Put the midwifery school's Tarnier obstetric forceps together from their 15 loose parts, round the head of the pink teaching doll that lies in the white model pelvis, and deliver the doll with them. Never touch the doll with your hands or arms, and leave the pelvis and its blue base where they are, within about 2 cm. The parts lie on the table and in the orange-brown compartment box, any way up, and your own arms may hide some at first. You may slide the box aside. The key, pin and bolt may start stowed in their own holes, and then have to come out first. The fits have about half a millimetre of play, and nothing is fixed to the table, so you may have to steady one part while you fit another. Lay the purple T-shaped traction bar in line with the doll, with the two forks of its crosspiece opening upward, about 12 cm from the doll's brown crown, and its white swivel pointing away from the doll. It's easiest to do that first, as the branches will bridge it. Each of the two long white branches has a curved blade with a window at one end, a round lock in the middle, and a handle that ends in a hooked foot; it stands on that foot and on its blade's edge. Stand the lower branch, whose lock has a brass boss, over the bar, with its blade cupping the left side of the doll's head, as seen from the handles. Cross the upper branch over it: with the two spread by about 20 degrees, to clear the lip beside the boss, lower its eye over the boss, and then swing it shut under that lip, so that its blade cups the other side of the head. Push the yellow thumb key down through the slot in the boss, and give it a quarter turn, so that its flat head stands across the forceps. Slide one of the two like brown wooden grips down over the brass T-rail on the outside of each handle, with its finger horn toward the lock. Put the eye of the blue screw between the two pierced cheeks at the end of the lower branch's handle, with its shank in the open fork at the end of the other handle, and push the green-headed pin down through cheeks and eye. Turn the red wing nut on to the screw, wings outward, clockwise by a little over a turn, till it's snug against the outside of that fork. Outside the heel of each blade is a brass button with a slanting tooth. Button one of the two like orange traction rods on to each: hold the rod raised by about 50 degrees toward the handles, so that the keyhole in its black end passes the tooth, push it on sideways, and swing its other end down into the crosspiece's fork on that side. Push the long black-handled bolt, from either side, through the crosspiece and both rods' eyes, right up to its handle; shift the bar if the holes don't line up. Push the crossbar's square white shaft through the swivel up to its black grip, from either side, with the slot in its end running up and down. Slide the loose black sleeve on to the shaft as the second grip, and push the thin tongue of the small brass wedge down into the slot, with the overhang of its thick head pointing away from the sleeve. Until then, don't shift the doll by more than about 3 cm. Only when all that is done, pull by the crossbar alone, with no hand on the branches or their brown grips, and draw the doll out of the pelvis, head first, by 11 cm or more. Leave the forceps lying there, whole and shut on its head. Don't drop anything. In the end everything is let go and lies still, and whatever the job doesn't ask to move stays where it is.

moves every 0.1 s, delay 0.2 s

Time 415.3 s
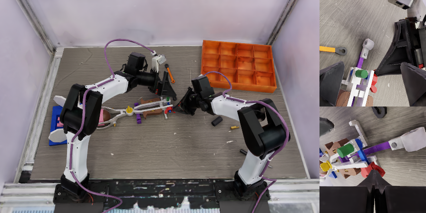C561 R513730377449574544569566470000 L512716388590541512538436433089

R505514492498500498500
R505514492497500498500
R506514492497500498500
R506514492497500497500
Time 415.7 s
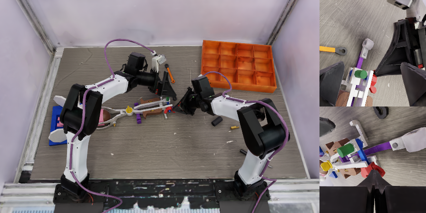C561 R513731378448573544568567471000 L512716388590541512538436433089

R506513492497500497500
R506513492496500497500
R506513492496500497500
R506509492496500497500
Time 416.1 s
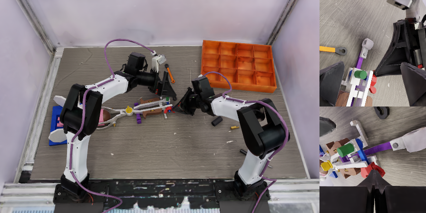C561 R513731378447572545568567471000 L512716388590541512538436433089

R506504492496500497500
R505500492496502497500
R504496492495503497500
R504496492495503497500
R503495494497502498500
R502492499
R502490502
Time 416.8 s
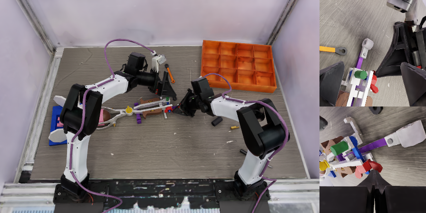C561 R513732375449575541569565467000 L512716388590541512538436433089

R502490502
R502490502
R502490502
R501490503
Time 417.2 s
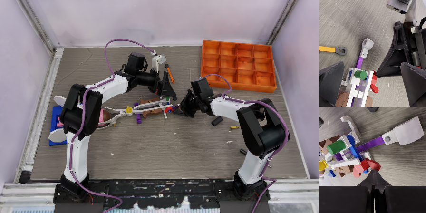C561 R513733375450576541569564466000 L512716388590541512538436433089

R500492504
R499496503
R499498502
hold
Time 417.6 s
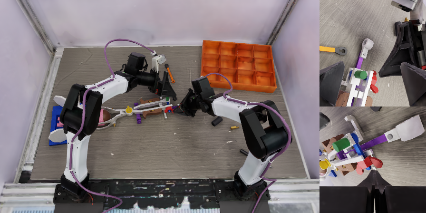C561 R514730375450575543569565467000 L512716388590541512538436433089

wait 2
R500503501
R501506502501498500500
R501506502
R501509502
R502512502
R502513502
R502516501
R502520499
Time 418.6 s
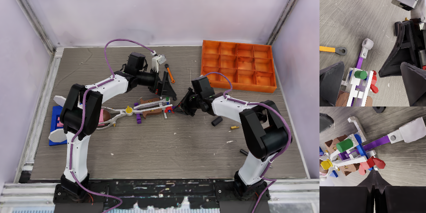C561 R513729376449574543568565468000 L512716388590541512538436433089

R503520498
R504518497
R504517496
R504516495
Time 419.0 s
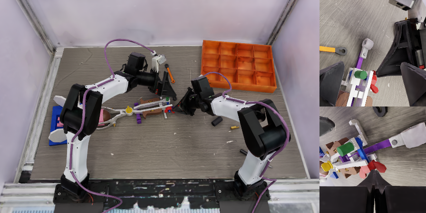C561 R513730377449574544568566468000 L512716388590541512538436433089

R505516495498499498500
R505517495498499498500
R504515495498499499500
R502510496
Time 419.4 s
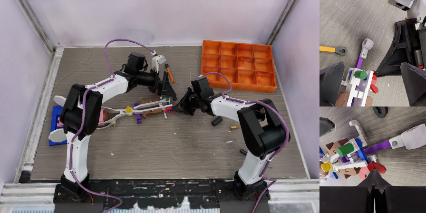C561 R513731377449574544568566469000 L512716388590541512538436433089

R502505497
R502504497
R502504497
R502504497
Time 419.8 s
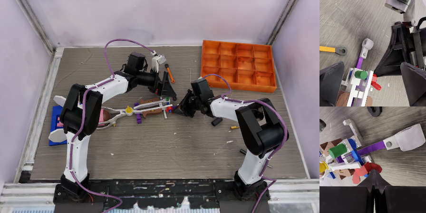C561 R513733376448574544569566470000 L512716388590541512538436433089

R502504497
R502504498
R502504498
R502504497
R502504498
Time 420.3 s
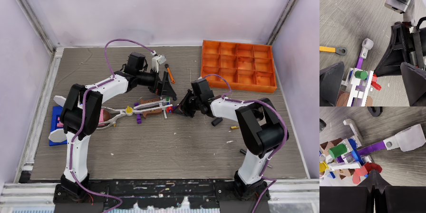C561 R513733376448573544568567470000 L512716388590541512538436433089

R502503498
R502503498
R502502498
R502502498
R502502498
R501501499
R499495504
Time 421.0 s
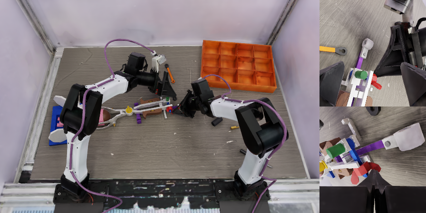C561 R513735375448575542569565469000 L512716388590541512538436433089

R496488509504500502500
R495487510505500502500
R495487509505500502500
R500481510505500502500
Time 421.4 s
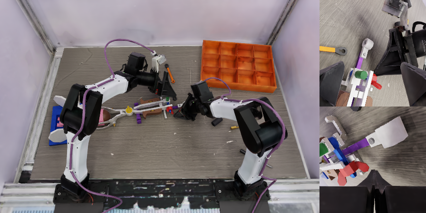C561 R515737373451578539571562466000 L512716388590541512538436433089

R505474509505500503500
R506466506504500503500
R506462501503500502500
R501471498
R498483496
R499494495
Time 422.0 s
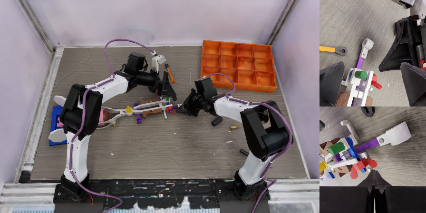C561 R517728376451575544569565468000 L512716388590541512538436433089

R499497495498498501500
R498496496
R497496497
R497495499
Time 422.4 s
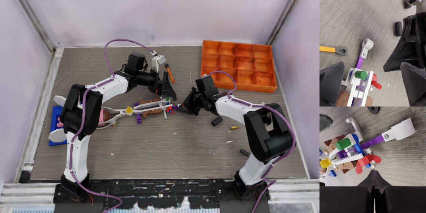C561 R517728375451576543570564468000 L512716388590541512538436433089

R498495500
R498495501
R499496501
R500497501
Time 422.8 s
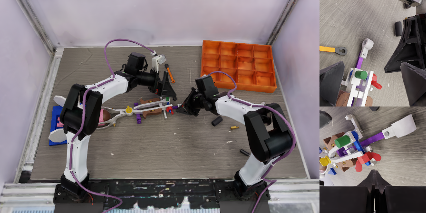C561 R517728374450576542570564468000 L512716388590541512538436433089

R500498501
hold
hold
hold
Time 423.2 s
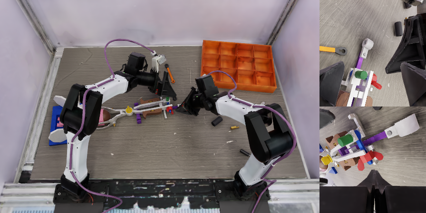C561 R516727374449575542569565469000 L512716388590541512538436433089

R500500500500500500522 L493501501499500501500
R500500501500500500522 L487502502497499501500
R499496501500500498519 L473502503494498502500
R498491502500500496500 L460502505491496502500
R498490502500499495500 L456501506491496502500
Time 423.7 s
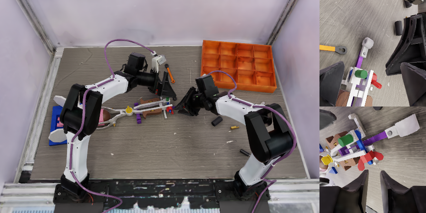C561 R516726375449575542569565469021 L511717388590542511539436434089

R498487500501499491500 L453497502490496501500
R498486497501498487500 L455494496489498500500
R496485494501497484500 L456490493489498499500
R496490493501496482500 L453486491488498498500
